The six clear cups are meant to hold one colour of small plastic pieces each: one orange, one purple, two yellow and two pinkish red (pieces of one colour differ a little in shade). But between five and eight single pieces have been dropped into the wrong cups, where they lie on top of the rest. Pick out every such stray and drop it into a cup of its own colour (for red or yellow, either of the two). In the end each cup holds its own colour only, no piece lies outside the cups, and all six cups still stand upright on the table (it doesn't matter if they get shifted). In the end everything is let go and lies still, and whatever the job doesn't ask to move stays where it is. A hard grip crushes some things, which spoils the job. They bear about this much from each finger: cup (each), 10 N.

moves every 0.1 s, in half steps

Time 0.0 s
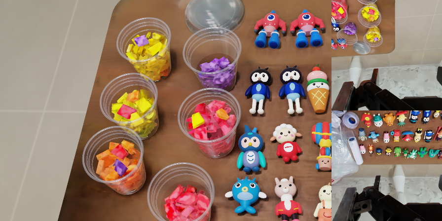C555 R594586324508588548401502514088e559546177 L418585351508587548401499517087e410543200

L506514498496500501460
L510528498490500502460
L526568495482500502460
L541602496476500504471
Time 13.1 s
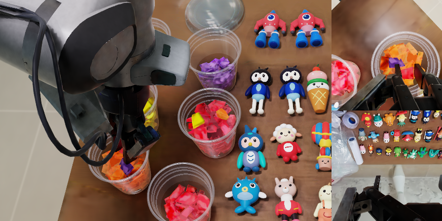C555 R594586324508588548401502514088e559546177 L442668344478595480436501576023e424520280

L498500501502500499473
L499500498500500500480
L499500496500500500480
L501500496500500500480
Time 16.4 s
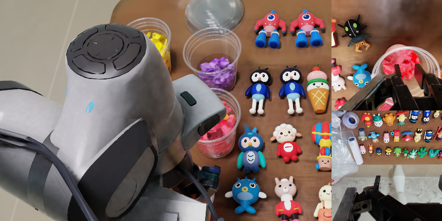C555 R594586324508588548401502514088e559546177 L463668323499600501401498517027e423518257

L516496509
L515496507
L512498504
L506502500
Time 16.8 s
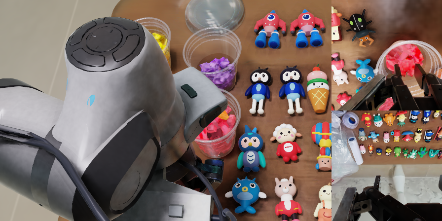C555 R594586324508588548401502514088e559546177 L465668325501600501401500514027e423518257

L503502497
L501502496
hold
hold
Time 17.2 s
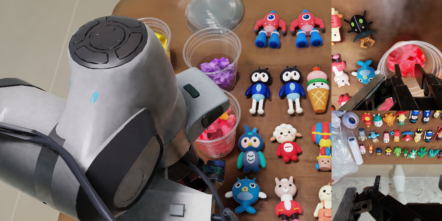C555 R594586324508588548401502514088e559546177 L466668324501600500401501515027e424518258

hold
hold
hold
L498484501
L498468501
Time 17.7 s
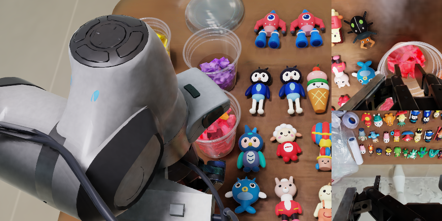C555 R594586324508588548401502514088e559546177 L466668324501600499401501515027e424518258

L494430502503498501500
L491396505504496501500
L464384524506490500500
L440388539508486499500
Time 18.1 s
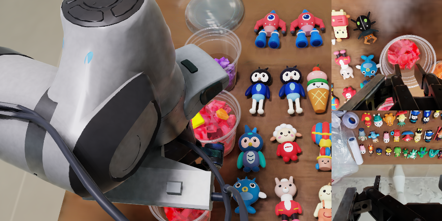C555 R594586324508588548401502514088e559546177 L465657326500600497401500513027e420518249

L407412559508484499511
L384436574506482500511
L384458574505484502511
L395470568503484503500
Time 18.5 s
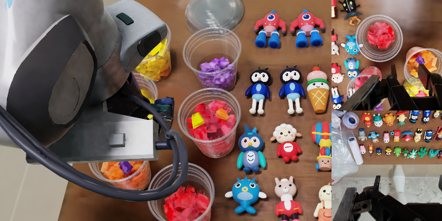C555 R594586324508588548401502514088e559546177 L452648335503600499400503504039e417520240

L422480549502486506500
L445484537502490506500
L466492523500494506500
L475496513500498506500
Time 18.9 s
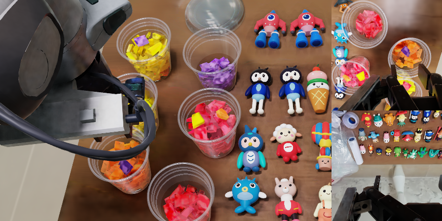C555 R594586324508588548401502514088e559546177 L446645340503600500400503499039e417519241

L480500509500500506500
L482502509500500506500
L482502509500500506500
L482502509500500506500
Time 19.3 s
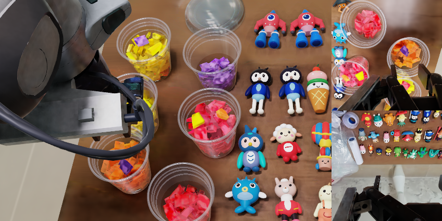C555 R594586324508588548401502514088e559546177 L445645340502600500400502499039e417519241

L484500508
L489500506
L497500503
hold
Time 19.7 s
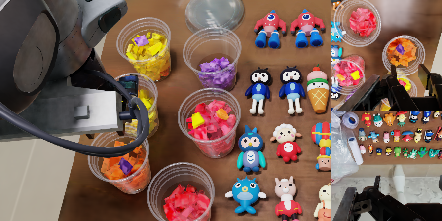C555 R594586324508588548401502514088e559546177 L443645341501600500400501499039e417519242

hold
hold
hold
hold
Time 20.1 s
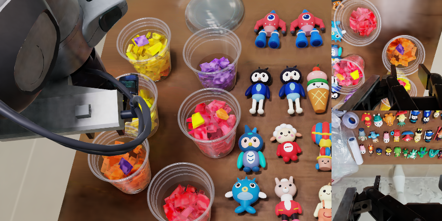C555 R594586324508588548401502514088e559546177 L443645341500600500400500498039e417519242

L495524504500474500483
L486548509500448500483
L483578512501428502484
L485604512503420501500
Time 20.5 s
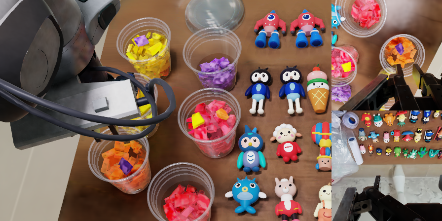C555 R594586324508588548401502514088e559546177 L441650342500600500404500473022e419518247

L489608504502442499500
L496600499501466497500
L497574497501484497500
L497550499501492497500
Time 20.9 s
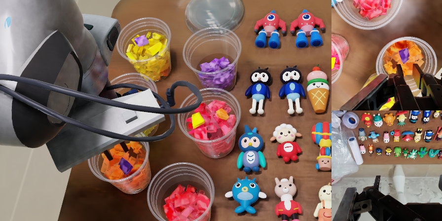C555 R594586324508588548401502514088e559546177 L441664343500600499410499455022e422517261

L497528499
L496512501
L497504503
L497502503
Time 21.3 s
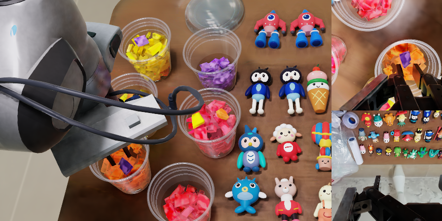C555 R594586324508588548401502514088e559546177 L441666342500600498411499455022e422518265

L497502503
L496504501
L496504499
L496506495
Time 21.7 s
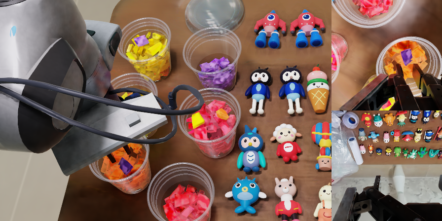C555 R594586324508588548401502514088e559546177 L441666343500600499411500454022e422518265

L496506495
L497508492
L498510494
L498512494
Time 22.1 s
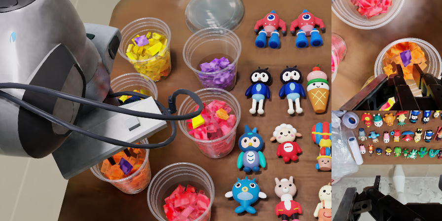C555 R594586324508588548401502514088e559546177 L441667343500600500411500454022e423518265

L501510496
L501510497
L504508494
L504506492
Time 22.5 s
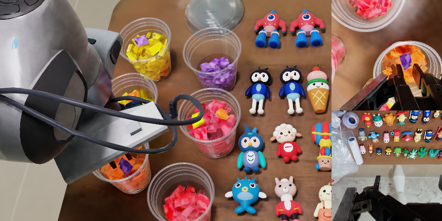C555 R594586324508588548401502514088e559546177 L441668342500600500411500454022e423518266

L504502494
L502500495
L501498497500500500477
L502498499500500500477
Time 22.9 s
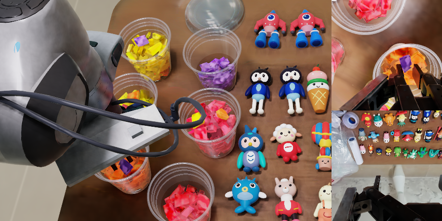C555 R594586324508588548401502514088e559546177 L441669341500600500411500454017e423518266

L502498499500500500478
L502498499500500500486
L502498499500500500486
L502498499500500500486
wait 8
L502482499
L502464499
L503430501500506500490
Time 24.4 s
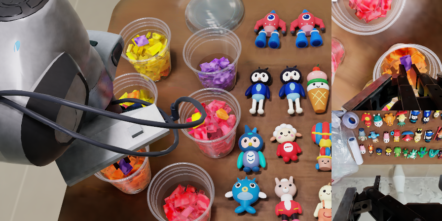C555 R594586324508588548401502514088e559546177 L441669341500600500411500454013e423518266

L506396504502510499490
L525398529502518499490
L544412550503524497490
L572446582501530496490
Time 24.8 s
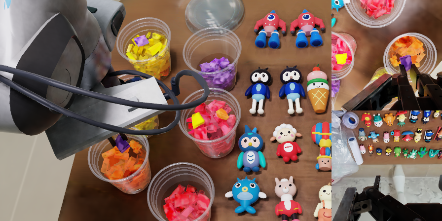C555 R594586324508588548401502514088e559546177 L444655345499600502408500460013e422518256

L594478607497534497490
L610502628493538498490
L619520642491540499490
L619530648489542500490
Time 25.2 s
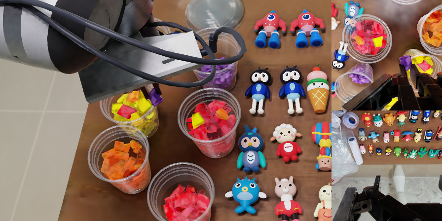C555 R594586324508588548401502514088e559546177 L459650361500600505403501476013e424518267

L615534648489542500490
L603532637489542500490
L590526627492540501490
L562530595494536500490
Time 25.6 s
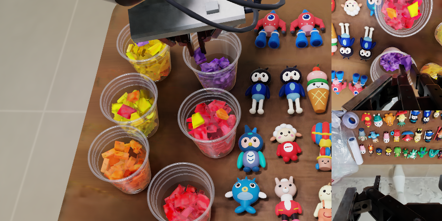C555 R594586324508588548401502514088e559546177 L475653379501600502400501495013e427523289

L539534567494534502490
L514568538494530502490
L496598518497528503490
L492596513497520503490
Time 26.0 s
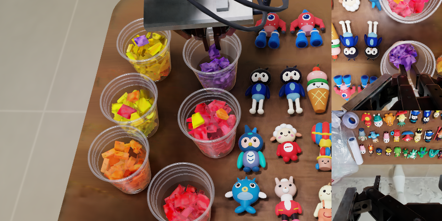C555 R594586324508588548401502514088e559546177 L479661383501600500400500507013e429528299

L492582513498514501490
L490554514500508500514
L492528518501508502508
L490512519503506501508
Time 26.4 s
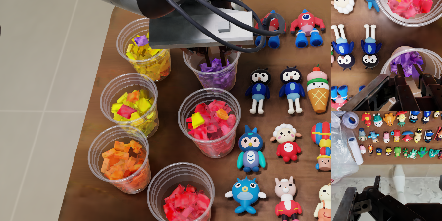C555 R594586324508588548401502514088e559546177 L479669382501600499400501509020e429531304

L490506519503506501500
L490506519503506501500
L489506517501506502500
L491506516501506502500
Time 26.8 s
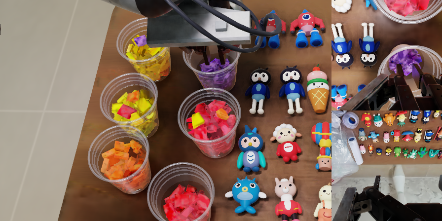C555 R594586324508588548401502514088e559546177 L478668383501600500401501510021e429531304

L496506512
L500508506
L503508501
L502506499
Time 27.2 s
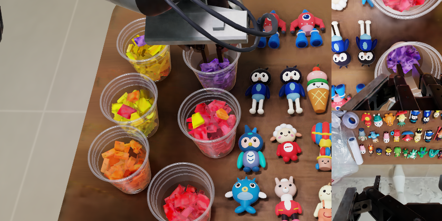C555 R594586324508588548401502514088e559546177 L478669385500600500401500512021e429532305

hold
hold
hold
L499496498
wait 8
L499482498
L499466498
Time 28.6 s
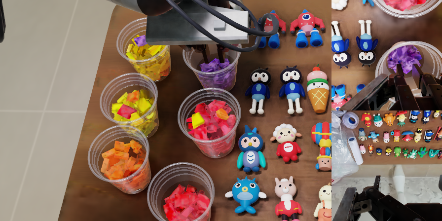C555 R594586324508588548401502514088e559546177 L478669385500600500401500512021e429532304

L498426494500516500500
L498392490500532500500
L504384458499556498500
L508390427499572498500
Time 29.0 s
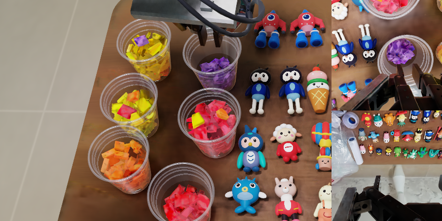C555 R594586324508588548401502514088e559546177 L478659385499600501404499526021e429529299

L508418387497586497519
L507446353497594497519
L500466353497594499519
L494476364499592498506
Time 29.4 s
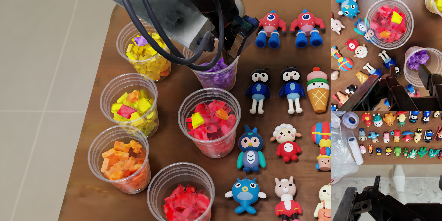C555 R594586324508588548401502514088e559546177 L482647368500600499431500573040e428521282

L489482400502578499500
L489486428501566497500
L493492456501542497500
L499498473501522496500
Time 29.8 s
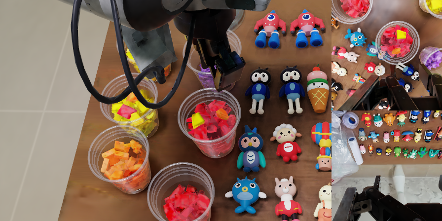C555 R594586324508588548401502514088e559546177 L481645358498600500459499591040e427519272

L500502483499508496500
L504502488
L504502488
L504502488
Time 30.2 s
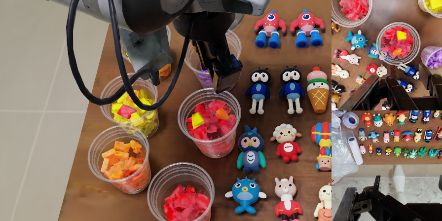C555 R594586324508588548401502514088e559546177 L481645358499600500461500592040e427519271

L503502490
L502500493
L501498496
hold
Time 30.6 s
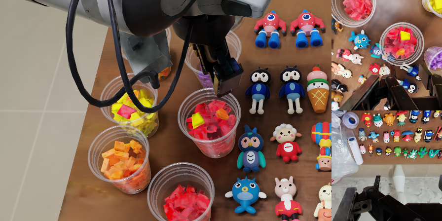C555 R594586324508588548401502514088e559546177 L481646356500600499461501592040e427519271

hold
hold
hold
hold
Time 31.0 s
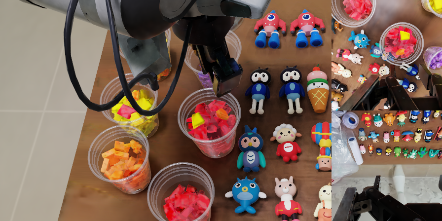C555 R594586324508588548401502514088e559546177 L481645356500600500461500592040e427519269

hold
hold
L492516501500512500484
L482530498500526500484
L478548497500542500485
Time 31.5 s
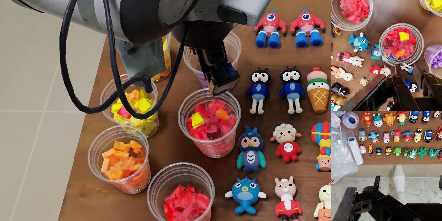C555 R594586324508588548401502514088e559546177 L480647356500600500468500595025e427519270

L474560499500554500500
L479570501498554501500
L485578505498550501500
L492576507496534501500
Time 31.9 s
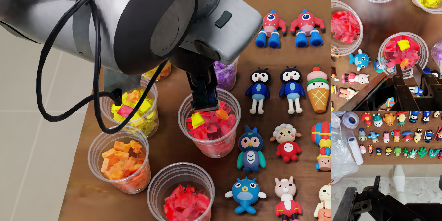C555 R594586324508588548401502514088e559546177 L477654354501600501493499600024e427519272

L495572510496520501500
L498558511497510503500
L498548513499506503500
L499534515
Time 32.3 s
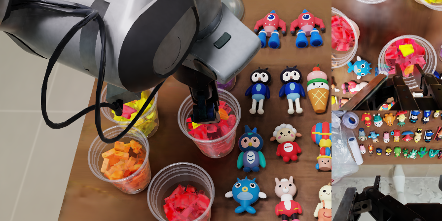C555 R594586324508588548401502514088e559546177 L477661354502600500499500600024e428520278

L498526518
L498520518
L500518519
L500516519
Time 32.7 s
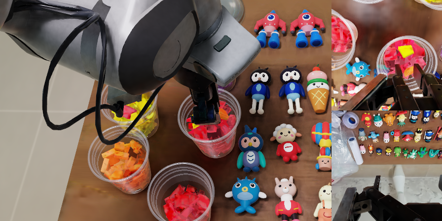C555 R594586324508588548401502514088e559546177 L477663354502600500500500600024e428521280

L502516518
L502516518
L502516518
L502518518
L502518518
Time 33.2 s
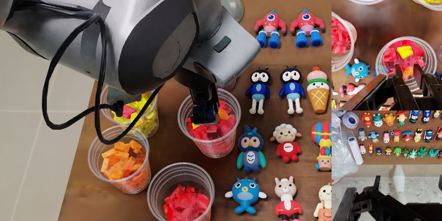C555 R594586324508588548401502514088e559546177 L477663354501600500501500600024e428521280

L504520518
L507520512
L507516508
L505512502
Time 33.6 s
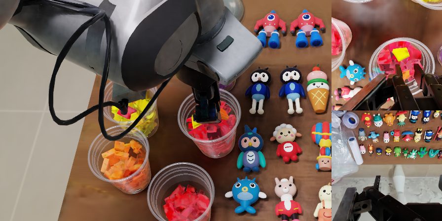C555 R594586324508588548401502514088e559546177 L477666357501600499500501600024e428522285

L503506501
hold
L502498499501500502475
L502498499501500502475
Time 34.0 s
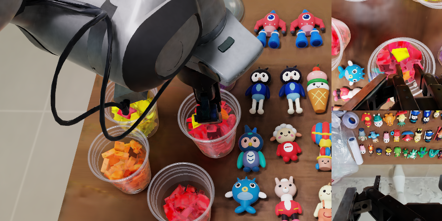C555 R594586324508588548401502514088e559546177 L477667357501600500500500600020e428522286

L502498499501500502476
L501500496500500500484
L499500496500500500484
L499498498500500500484
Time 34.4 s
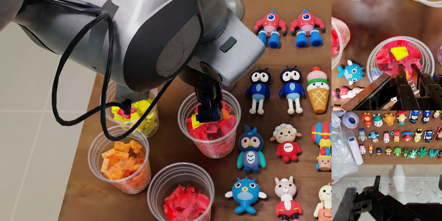C555 R594586324508588548401502514088e559546177 L478667357500600500500500600016e429522285

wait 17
L497484497
L497470497
L496446495
L495426493
L497426492
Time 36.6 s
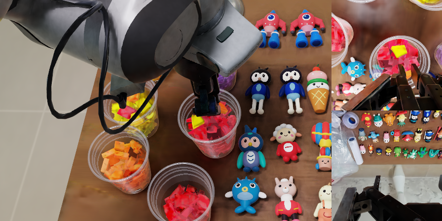C555 R594586324508588548401502514088e559546177 L477661357500600500498500600016e428521281

L497432492
L500458494
L502482493
L502498495
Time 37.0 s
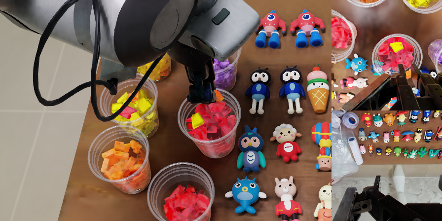C555 R594586324508588548401502514088e559546177 L477654357500600501499499600016e427519274

L502506493
L502506493
L502506495
L502504495
L503504497
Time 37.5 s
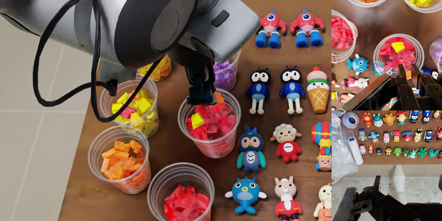C555 R594586324508588548401502514088e559546177 L477654356500600501499499600016e427519274

hold
hold
hold
L497502503
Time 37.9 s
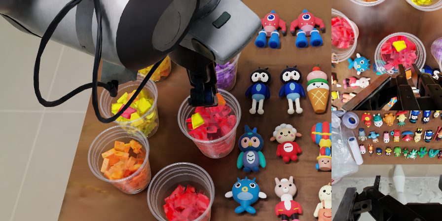C555 R594586324508588548401502514088e559546177 L477654356500600500500500600016e427519274

L497502503
hold
hold
hold
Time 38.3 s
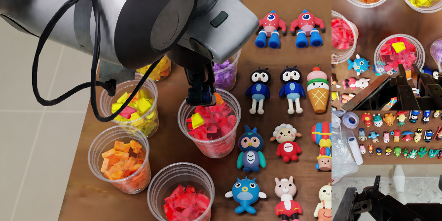C555 R594586324508588548401502514088e559546177 L477655356500600500500500600016e427519274

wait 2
L486500497500482500490
L471500489500464500490
L428500473500438500490
L389498457501420502490
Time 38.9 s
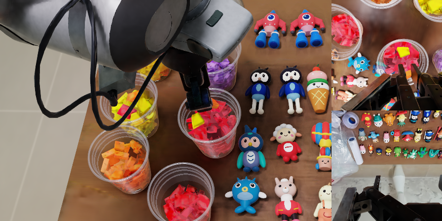C555 R594586324508588548401502514088e559546177 L473656354501600497482503598016e427519273

L357490445503404503490
L339482441508392505490
L345476441510384505490
L359476445511382507490
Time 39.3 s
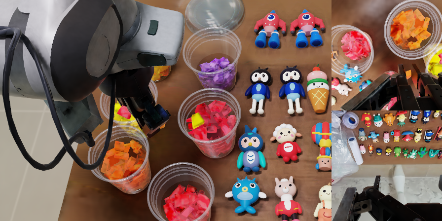C555 R594586324508588548401502514088e559546177 L452657346502600495435505576016e425518262

L398488458510388505490
L433500473510394505490
L468526488508410504490
L490550497508422504490
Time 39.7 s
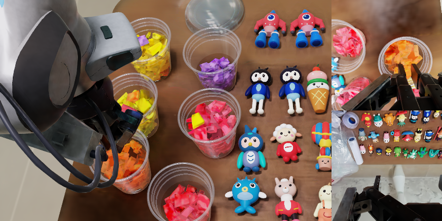C555 R594586324508588548401502514088e559546177 L442658342501600498406501534016e425518254

L501548502505448502490
L503540503504470501490
L504524505502486499514
L501512508504492499508
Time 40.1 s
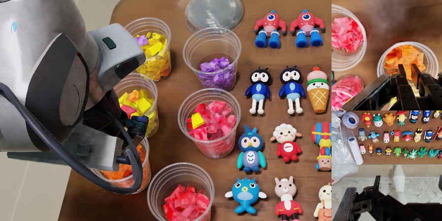C555 R594586324508588548401502514088e559546177 L442664341500600498402501520019e426518259

L501502508504494501508
L502498510504494501500
L503498508504494501500
L503498508504494501500
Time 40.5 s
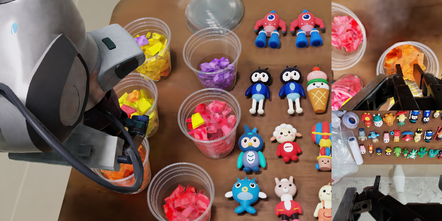C555 R594586324508588548401502514088e559546177 L442664342501600499402501518024e426518260

L503498508
hold
hold
hold
